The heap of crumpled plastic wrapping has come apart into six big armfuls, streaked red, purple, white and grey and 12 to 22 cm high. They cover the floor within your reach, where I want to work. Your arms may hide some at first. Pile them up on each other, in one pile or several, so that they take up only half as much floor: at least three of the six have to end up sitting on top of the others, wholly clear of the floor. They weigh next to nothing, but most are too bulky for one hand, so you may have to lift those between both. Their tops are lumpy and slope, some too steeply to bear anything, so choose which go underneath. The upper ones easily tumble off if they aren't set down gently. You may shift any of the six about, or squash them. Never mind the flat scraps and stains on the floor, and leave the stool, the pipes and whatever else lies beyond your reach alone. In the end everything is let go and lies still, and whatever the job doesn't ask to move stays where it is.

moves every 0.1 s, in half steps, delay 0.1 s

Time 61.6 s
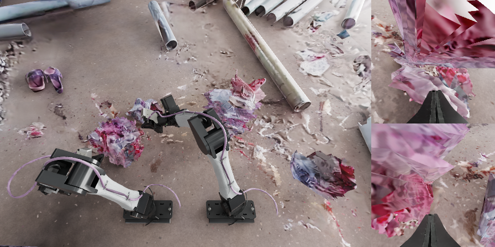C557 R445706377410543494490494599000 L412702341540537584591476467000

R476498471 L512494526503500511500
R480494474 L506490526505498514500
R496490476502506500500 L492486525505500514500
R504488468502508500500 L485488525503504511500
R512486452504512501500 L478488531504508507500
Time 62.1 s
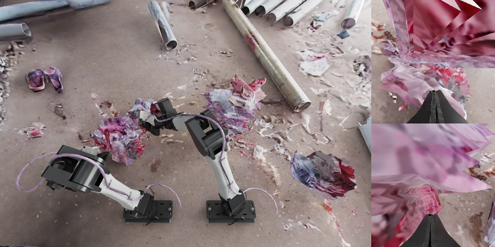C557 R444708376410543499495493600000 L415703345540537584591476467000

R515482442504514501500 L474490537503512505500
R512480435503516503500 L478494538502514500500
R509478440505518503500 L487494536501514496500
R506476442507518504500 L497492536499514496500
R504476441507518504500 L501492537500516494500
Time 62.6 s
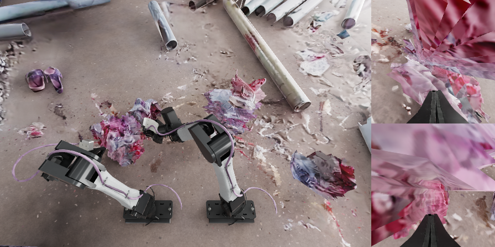C557 R449708367411545512509490599000 L410703351545537581589477461000

R501476449507514504500 L506490534500514494500
R497476456507512506500 L507492529500512494500
R495476470505506505500 L508492517499508496500
R498476477505502505500 L506492510499506496500
R511478482503498505500 L489494503
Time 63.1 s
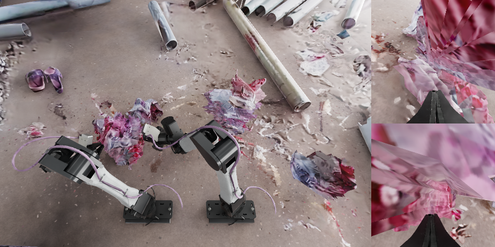C557 R450708362414545523519487597000 L409702356551537578586474456000

R527478484503496505500 L473494501
R541478486503494505500 L459494500
R547474495504496507500 L451490496
R536468503506496508500 L467492494500502506500
R518466501509496506500 L480494491500502506500
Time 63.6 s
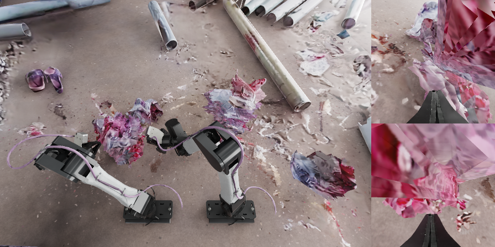C557 R457710361414546521519490598000 L403702357553535578585472455000

R505466497509494506500 L494496490
R503466495509494506500 L493498494500502506500
R503468495509496506500 L491500494500502508500
R503470497509496506500 L489502495500502508500
R502474499507498504500 L491500496500502508500
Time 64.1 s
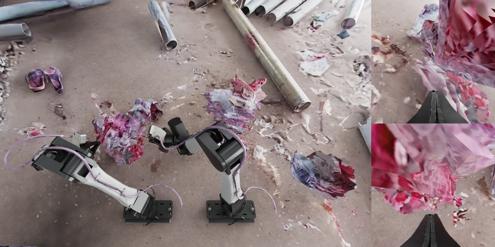C557 R457708360413544521517489598000 L403701356553535577585472455000

R500484500505498503500 L493502496
R500494500 L499504498
hold
hold
hold
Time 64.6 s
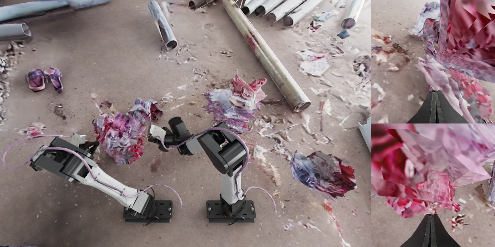C557 R457705360412542520516487598000 L402701356553536577585474454000

hold
R511500507 L491498496499500504500
R520500511 L484496492500500506500
R519494532501494496500 L489492468499502527500
R513486549501488494500 L501488449499506545500
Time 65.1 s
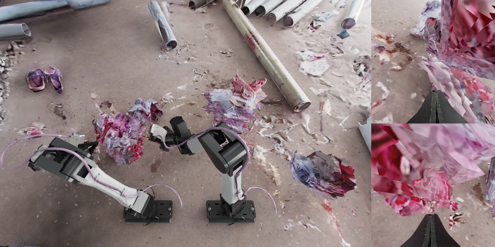C557 R459706362412542521516486598000 L400701355551538577586477454000

R505464588503476495500 L532470415497504567532
R502454614503464495500 L549446397498502588532
R480464611503454495500 L572428409506492584520
R458480586502448492500 L582424430514484574500
R431510528497444495500 L577454466522486553500
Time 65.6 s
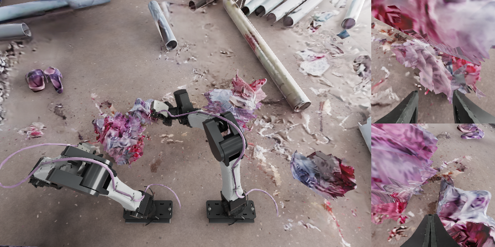C557 R457688391408537513502470595000 L414691336529555579590512459032

R413530484493444496500 L568476492525490539500
R430568458485460494500 L535514515523496524500
R448590454483474494500 L512536526518496517500
R472592462483486494500 L495538528516498512500
R485580480485492494500 L493532527514498510500
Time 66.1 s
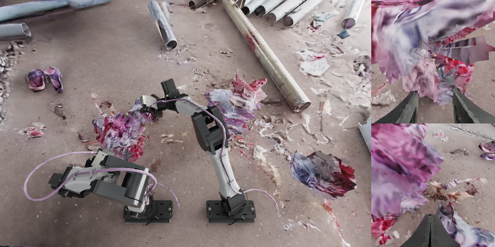C557 R444693389407537493480468593000 L425695335518553583589528463032

R491562487489496495500 L488512522514498510500
R493546488490496498500 L492500516513498507500
R493536488490496498500 L492490515511498505500
R493534486490496498500 L499490512510500502500
R493536486489496495500 L501490511510500502500
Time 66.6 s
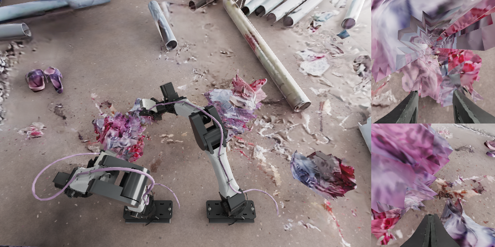C557 R444696389407537492480468593000 L423698336516552584588531464032

R493536486489496495500 L503490511510500502500
R495534486489498495500 L504492509508500500500
R496522491493498496500 L502492507506500501500
R500508494 L499492504
L500494500
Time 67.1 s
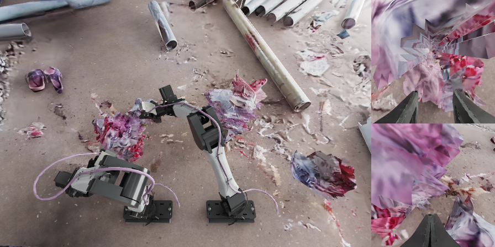C557 R443701388408538489478472593000 L423697337516549586588532465032

hold
hold
hold
R500496502
R500496502
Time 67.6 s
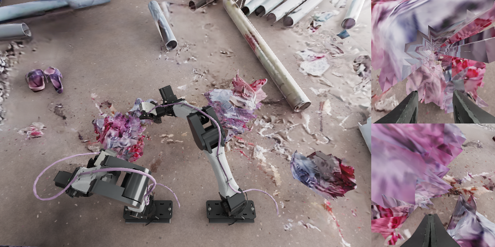C557 R443701387408539489477474594000 L423697338515549586588533466032

R500496502
R500496502
R500496502
R500496502
R500496502
R500496502
R500496502
R497496495 L502502507
R492496490 L505502512
R487496478 L507502522
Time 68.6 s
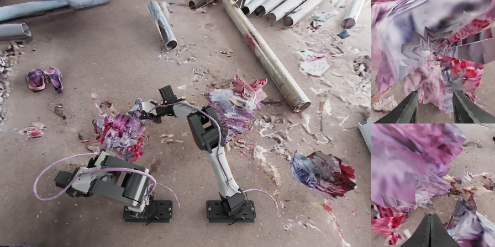C557 R443701387408539489477473594000 L425697338516549586588532465032

R484496467 L506500533
R486494466 L500502531
R488482474 L495502528
R490470481 L491502520
R490472481 L490502514
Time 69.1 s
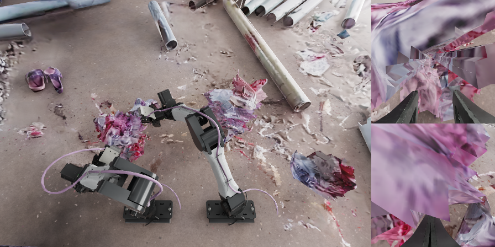C557 R442704384409540490478473594000 L427697342517548586588533465032

R489458479 L492490508
R489446479 L492476506
R489416477 L492448506
R489390477 L492420506
R487362478 L492396508
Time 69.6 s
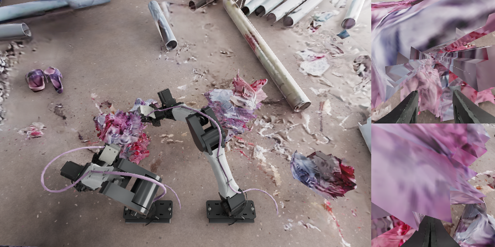C557 R442700384409540490479474594000 L426692343515549586588533466032

R486348480 L497388505
R491362479 L503402503
R496384476 L508418502498500493500
R499416473492498500500 L508442502496500491500
R499436473492498498500 L508456502498500493500
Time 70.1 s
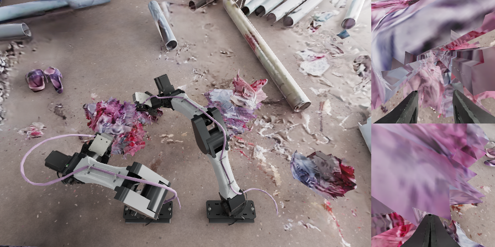C557 R441679385408539491479470593000 L425673343514549586587535466032

R499452473492498500500 L503472503
R498456475 L501482504
R496460476 L499486506
R495460478 L497486505
R495458478 L494486507
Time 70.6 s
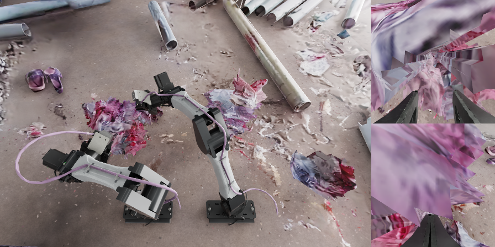C557 R441678385409540490479474594000 L426672343516549586588532466032

R495458478 L494486507
R495460480 L494486507
R494470482 L497492505
R494484482 L499496504
R492498483498494501500 L501498504
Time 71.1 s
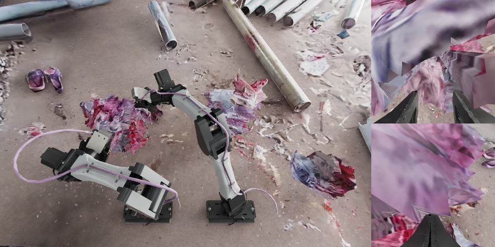C557 R442673384408539492480472594000 L425670343514550586588533466032

R491506485498494500500 L501496504
R491506485498494500500 L501496504
R493506486498494500500 L501496504
R493506486498494500500 L501496502
R493508486496494499500 L501496502
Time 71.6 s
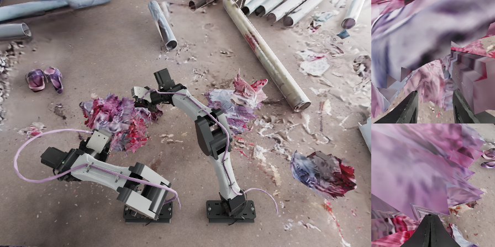C557 R442672384408539492480472594000 L425670343514550585588533466032

R493508488 L501496502
R493508488 L501496502
R493512488 L501498502
R493514488 L503496503
R493514488 L503498503
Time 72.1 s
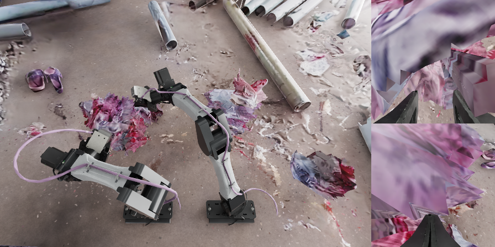C557 R442671384408539492480472594000 L425670343514550585588533466032

R495502488498498501500 L501486504502504499500
R497490489496500501500 L500472506502506500500
R515480506495516505500 L498458534500524502500
R533470523494532509500 L499452562497540505500
R548470555493544513500 L507464603495550505500
R550466581494546517500 L518480624495552503500
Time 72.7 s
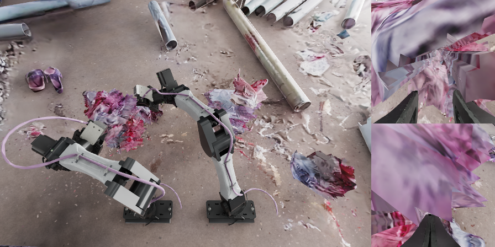C557 R447672388408540504494476597000 L421662353524552582579539453032

R542468603499542518500 L530498635492546500500
R538476611501540519500 L529510639490542499500
R528484608504534517500 L527518631488534499500
R518494608504528517500 L525524624488528497500
R508504599504520516500 L526534601487520495500
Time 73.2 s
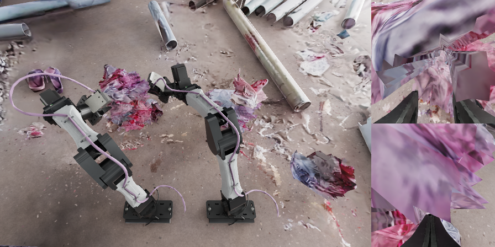C557 R458670408411536529523480595000 L423659383543554572559544432032

R506508590507514514500 L526538585485516494500
R502508573509510513500 L526544560485510492500
R499508560512506511500 L526546544487508493500
R497510545512504509500 L525552525488504491500
R494512540514502510500 L520554519489504493500
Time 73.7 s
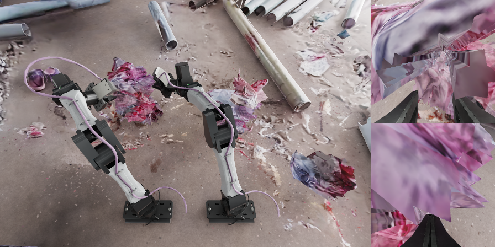C557 R460676419413535534530485594000 L425663395547557568554542427032

R494510532516502508500 L517556515491504494500
R495510530516502508500 L518562511489504493500
R498504526516500508500 L517558506490504491500
R499500527516500508500 L516550502490504491500
R504500526515500508500 L513544497488504491500
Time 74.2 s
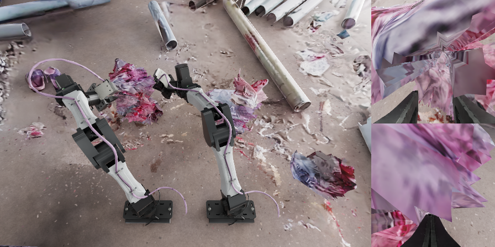C557 R460679421413534534531484594000 L425666397547556568554543428032

R509500529515500508500 L508538494490504491500
R516500533515500508500 L501536488490504491500
R522502536513500507500 L496532483489504493500
R530502543513500507500 L487526478489502493500
R539502551513502505500 L478520474492502492500
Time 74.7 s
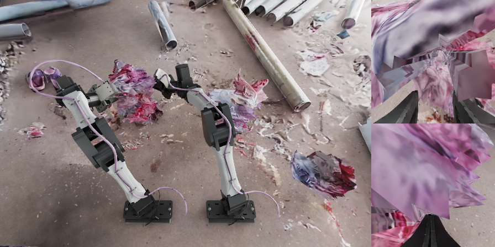C557 R460679421411533532528485595000 L424668396548557566553541426032

R539506551514506503500 L481518477494500492500
R541512550512510501500 L486520482493500494500
R545520552510514501500 L489520485493500496500
R546520555511516499500 L489520487495500497500
R546522555509518498500 L488520489495498497500
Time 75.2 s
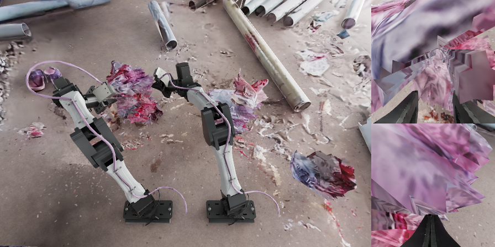C557 R459676420409530528524484596000 L423667394550557566553540425032

R545522557509518498500 L488520491495498497500
R541518551509516498500 L488520491495498497500
R534512544509516498500 L490518491494498499500
R527502534509514498500 L489514493
R513494522506510500500 L491508494
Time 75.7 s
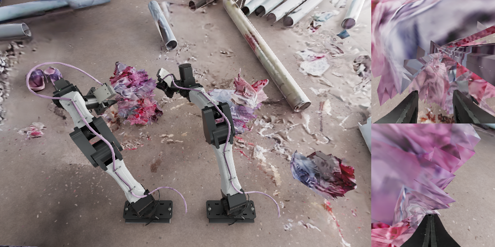C557 R463680425410529533528481594000 L423669394551557565553538424032

R504496509504506499500 L495506497
L499506498
L499506498
L499506498
R499502496
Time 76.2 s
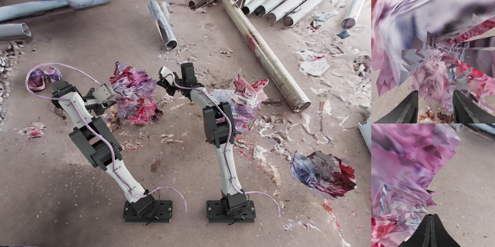C557 R465679427411529536531479593000 L423670393551557565554537424032

R499502496
R499502496
R499502496
R499502496
R499502496
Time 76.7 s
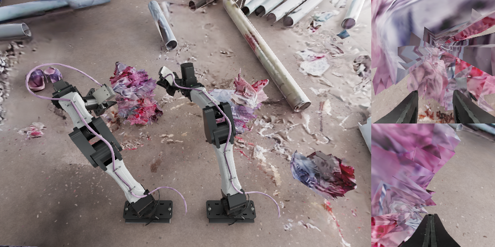C557 R465679427411529537531479593000 L423670393551558564554537424032

R499502496
hold
hold
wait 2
R514494495 L492490492
R527492492 L484482483
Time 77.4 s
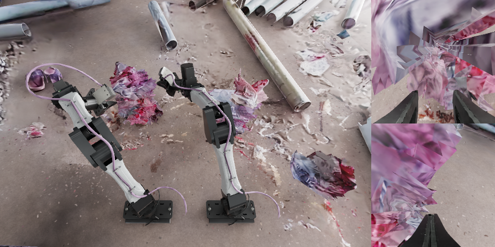C557 R465680427412529536531479593000 L423670393550558564554537424032

R542474488500508492500 L480458464
R550444482505516487500 L480436450503498505500
R563404472511540464500 L511410433504500507500
R567382461516558446500 L543392420503500511500
R594382445515566432500 L580376421505504514500
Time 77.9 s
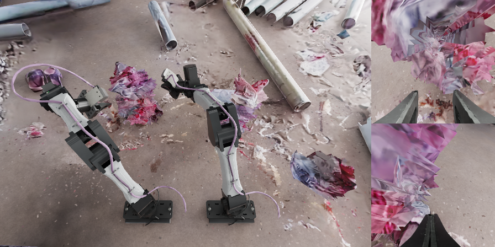C557 R474675422423542548542476588000 L418662384547559566555539426032

R614402426510566426500 L603378425505506514500
R645442423496554433500 L629416448497516503500
R673474428484546442500 L643452472489524495500
R674492439476530465500 L659486499481534487500
R671494444471518484500 L666500513475538483500
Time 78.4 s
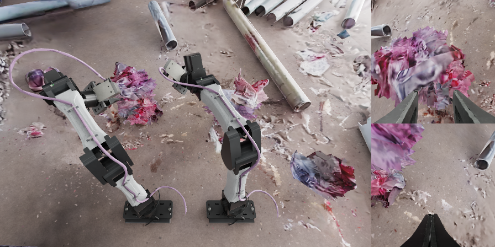C557 R495654409457559568554456572000 L443644376552560560542544420032

R654480444474506504500 L669502518476542482500
R629464438479496519500 L665504523476542482500
R612442425489494528500 L663510525478542480500
R604424415496494532500 L665510525480542481500
R605422409499500529500 L667500526488542481500
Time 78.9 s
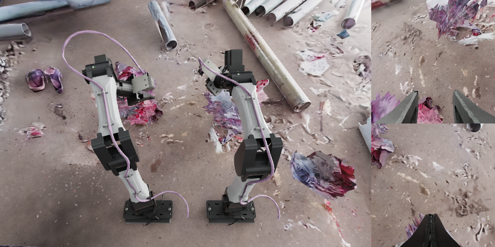C557 R529648400459564565564470570000 L478648381572562531515529406032

R608434408498504526500 L668490530497542481500
R613464421490512524500 L668488536507540481500
R614484434483516525500 L666486544517540484500
R616502449479522526500 L665488548527538484500
R616516459474524529500 L666488552534536486500
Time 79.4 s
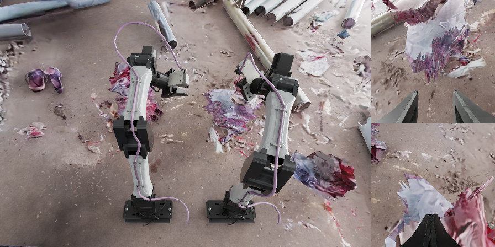C557 R557640387462561569579482559000 L512649388582557509487533407032

R611542470471526532500 L662496543537532485500
R607560475468526535500 L661498541539530485500
R580570479473520532500 L637516530533524486500
R557570487481516528500 L616526529530518487500
R522566495491508520500 L579540522521510489500
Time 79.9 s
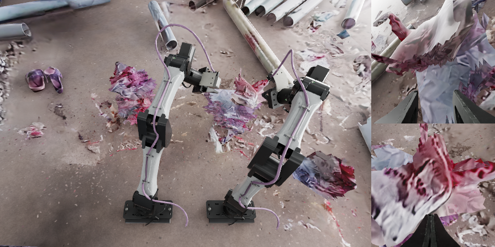C557 R581652382466567566591505542000 L542654391586551501471551419032

R501568504494502515500 L555548520515504491500
R495554511499500510500 L533540517510500494500
R496532516505500503500 L523510514514498493500
R497510514508500502500 L516480512517498492500
R495496511508498502500 L513468505514498493500
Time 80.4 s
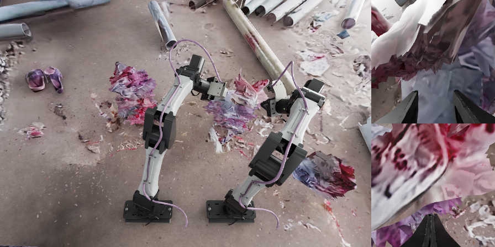C557 R582665382463568563591512540000 L547668394586551500470552420032

R494484507508498502500 L510458501512500493500
R493484504505498503500 L509460496512500495500
R491486504505498503500 L508462494509500496500
R491486504 L508462494509500496500
R491486502 L508466494507500496500
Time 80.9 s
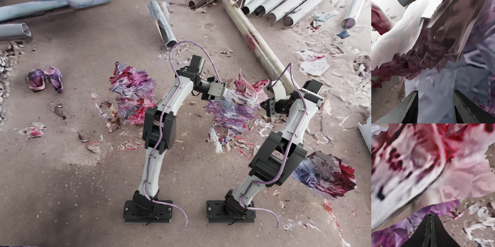C557 R582665383463567564591511540000 L548666394587549502471555422032

R494488500 L505478497
R496490501 L502492500
R498492500
R498494500 L500508502
R500496500 L500508502
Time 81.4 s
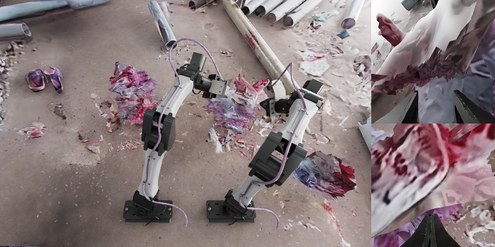C557 R581664383462566565590512541000 L549662394588548504472558423032

L500508502
L500508500
L500508500
L500508500
L500504502
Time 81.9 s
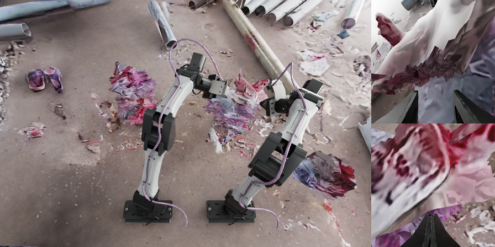C557 R581664383462566565590512541000 L549662394588548504472558423032

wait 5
R494496500494502499500 L505500497496500499500
R485490500490502499500 L512498495492502498500
R476492504490502498500 L523498489492502498500
R472502505492502500500 L534498486494502499500
R475514502492504500500 L537504483
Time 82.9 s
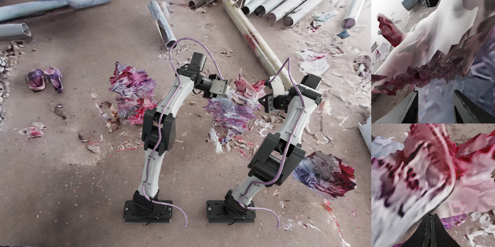C557 R577660385461567564590512542000 L551661392588548503472556422032

R479514501492506500500 L534504488
R490514499494506499500 L521506497
R492514498 L513508499
R493506496 L514496495
R493498496 L514486495
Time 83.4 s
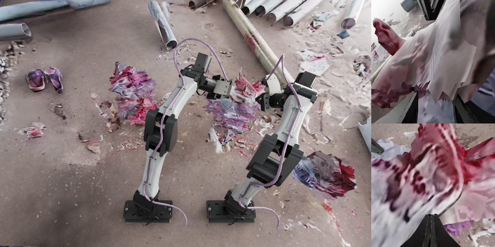C557 R576660386464568564591511540000 L553661392588548503472555421032

R493480496 L514470493
R493464496 L514454493
R493468496 L512460493
R491488494491498504500 L511474490
R491514494486498507500 L511498488491504502500
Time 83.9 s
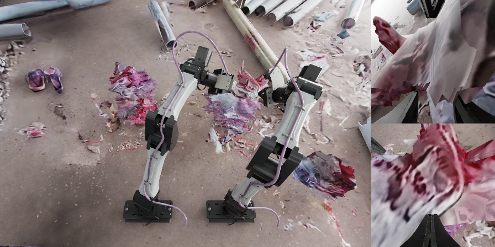C557 R576649386466566567591507540000 L554652392589546505474558423032

R493528496485498509500 L511512490491504504500
R494532499486498507500 L511516490493504502500
R494530499488498505500 L513512491
R496526501490498506500 L512506493
R496526501491498504500 L512506493
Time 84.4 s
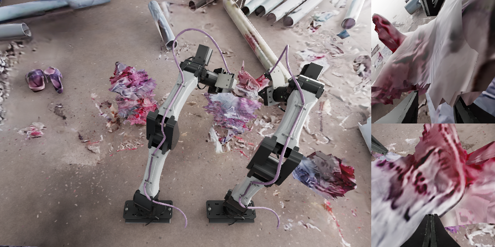C557 R575650385465567565591510540000 L554653392588548503473555421032

R496522501493498504500 L512504493
R496516501495498503500 L512502493
R494508499 L510498494
R492506498 L508494494
R492504498 L507494496
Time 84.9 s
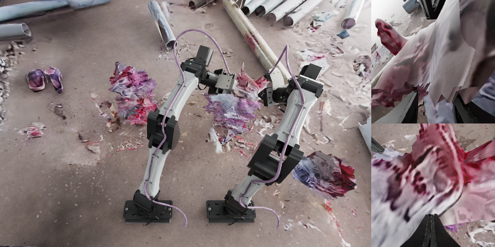C557 R576653385465569563592511539000 L554654392587549502472554421032

R492504498 L507496496
R492504498 L507496496
R492504498 L505494495
R492504498 L505494495
R492502498 L505496497
R494500500 L505494497
R494498500 L505494497
R494498500 L505494497
R494498500 L505496497
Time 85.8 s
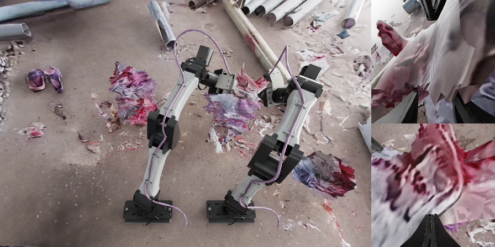C557 R576653385465569563591511539000 L554654392587549502472555421032

R494498499 L505496495
R494500499 L505496497
R494498499 L505496497
R494498499 L505496497
R494498499 L503496497
R488498499503494503500 L500494492502496499500
R482496499507488504500 L495490486506490500500
R475496500516472504500 L484486473516474500500
R470488503527460507500 L476464465529460501500
R465490508535450509500 L468448463541454500500
